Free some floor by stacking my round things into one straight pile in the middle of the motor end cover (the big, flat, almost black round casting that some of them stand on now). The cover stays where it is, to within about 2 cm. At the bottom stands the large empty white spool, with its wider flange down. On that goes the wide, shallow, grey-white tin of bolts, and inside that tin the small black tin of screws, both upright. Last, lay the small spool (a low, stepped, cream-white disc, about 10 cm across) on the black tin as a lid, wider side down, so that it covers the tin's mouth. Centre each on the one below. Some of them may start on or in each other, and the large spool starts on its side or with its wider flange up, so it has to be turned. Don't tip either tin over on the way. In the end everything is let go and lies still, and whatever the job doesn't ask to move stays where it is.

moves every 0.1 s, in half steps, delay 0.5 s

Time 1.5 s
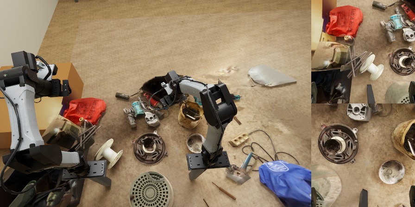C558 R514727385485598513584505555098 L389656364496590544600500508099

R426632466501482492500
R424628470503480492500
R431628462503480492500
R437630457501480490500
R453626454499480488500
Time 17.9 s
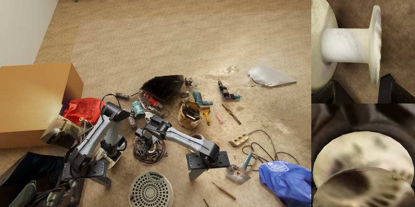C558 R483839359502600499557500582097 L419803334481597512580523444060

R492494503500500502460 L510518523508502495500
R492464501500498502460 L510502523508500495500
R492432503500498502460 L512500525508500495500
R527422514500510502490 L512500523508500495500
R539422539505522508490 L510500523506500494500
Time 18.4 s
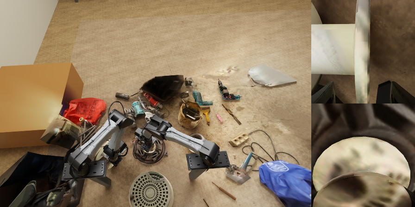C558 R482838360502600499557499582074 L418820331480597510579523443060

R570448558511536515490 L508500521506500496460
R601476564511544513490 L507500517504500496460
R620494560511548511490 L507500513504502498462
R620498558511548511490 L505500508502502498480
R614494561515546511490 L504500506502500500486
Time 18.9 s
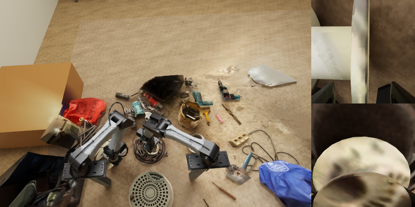C558 R490831357508600495559499581074 L419820331481597512579523443060

R611494567517544511490 L504500506502500500486
R593506564517538511490 L506468500498502498486
R580520558515530509490 L506438494494504496490
R547544538511514507490 L522408480479504484490
R525570514508502505490 L534394473468502473490
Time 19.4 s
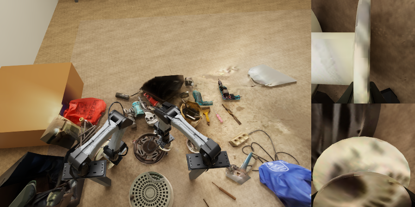C558 R520830362506600492583499556074 L419820333482597513579522443016

R508578495504494502490 L547396466457496462490
R503570488502492500490 L552396452445492456490
R503552492502494500490 L555400458448492452490
R500540496 L561402467452492450490
R503524492 L560410475456492448490
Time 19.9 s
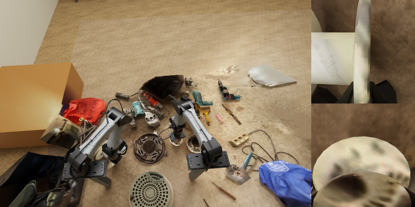C558 R536836373501600499594500534074 L422810333489599508580514441016

R505514486 L562416479458490447490
R505506482496494500490 L563424487460488445490
R506506480496494500490 L568428499464488443490
R505506482496494500490 L571432510467490441490
R505506482496496500490 L575434518469490437490
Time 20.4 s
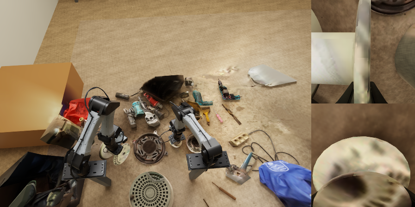C558 R535846373500600501594500535074 L434792338519598492582480447016

R505506482496496500525 L575440520469488435490
R505504484496498500525 L573446516467488435490
R503502490498498500521 L570458508463488435490
R503500492 L566468497459488435490
R500476494 L563476491455488432490
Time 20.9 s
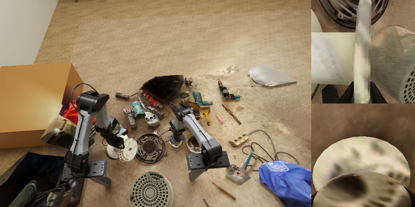C558 R536847373500600501593500536074 L442784343543588483578454457016

R502452494 L563478493455488432490
R500408504 L564480501455486430490
R489372539510502503500 L563480509456484428490
R521382566519522514483 L563484517456484426490
R561412569526544520483 L562488523456482426490
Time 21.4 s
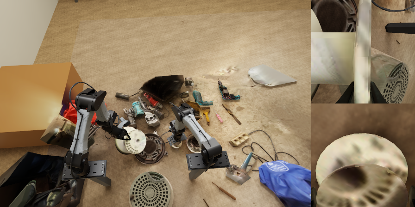C558 R536847371500600500593500537097 L453781355571568480561427468016

R607446543524564524478 L560498527459486431490
R628464510516570523487 L560508531467490435490
R624464508518568524480 L547524510472496448490
R626462526524566522486 L538534481475504458490
R630460532525562520482 L527528466479506466490
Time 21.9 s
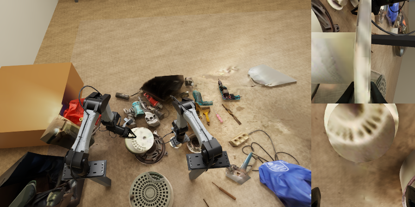C558 R543830365499600494596503529081 L462789362588541478538409482016

R632458534525558518488 L521520466482506471490
R620470534523552516484 L516492469482506471490
R606482524517548515490 L516476481488506473490
R575506522511528511495 L514472481490508477490
R548526522508512507500 L514470479490508477490
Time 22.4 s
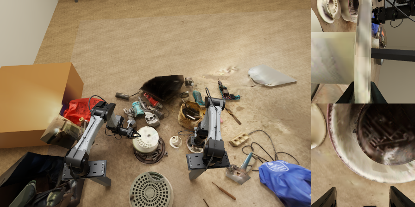C558 R568827355484599497597515480053 L467803366595526481525403492016

R517522517506500504500 L514470479490508477490
R492514497500498506500 L512470475490506479490
R487502493498498506500 L510470473488506479490
R492498497 L506472476488504479490
R496498500 L503472486491504481490
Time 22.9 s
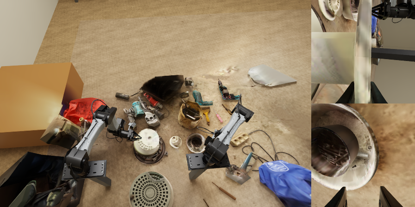C558 R592826358479597514581526448035 L468807366596522481521402494016

L500474494493502483490
L502478500497502488490
L502484502499500492490
L502488504
L500492504
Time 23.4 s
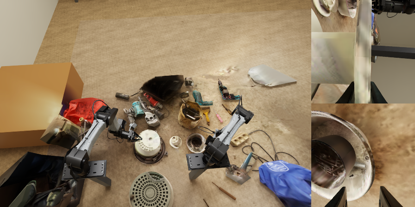C558 R592828358477596514582527449035 L469806362596517478517401498016

L500494504
L500494504
L500494504
R502530500 L504506502504502498490
R502560496 L508520499506502498490
